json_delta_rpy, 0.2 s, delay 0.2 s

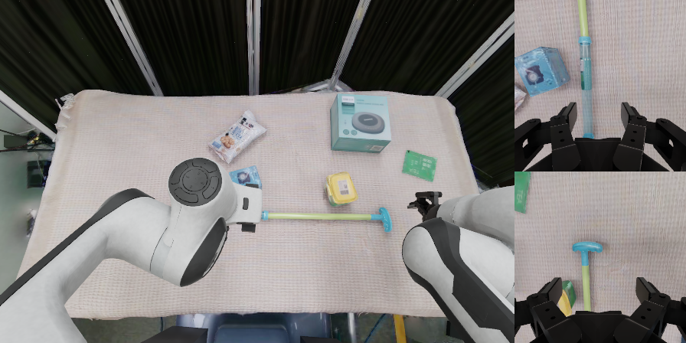R 404 -364 191, 12 1 -99, -99 -4 -12, 85. L 396 88 195, 8 -1 -100, -100 0 -8, 52. Camera 254 2 867, 36 3 -93, 7 -100 0

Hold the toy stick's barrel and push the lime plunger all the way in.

{"right": {"position": {"x": 6.3, "y": -8.3, "z": -15.2}, "rotation": {"roll": -0.1, "pitch": 0.1, "yaw": 0.0}}, "left": {"position": {"x": 5.9, "y": -13.7, "z": -15.2}}}
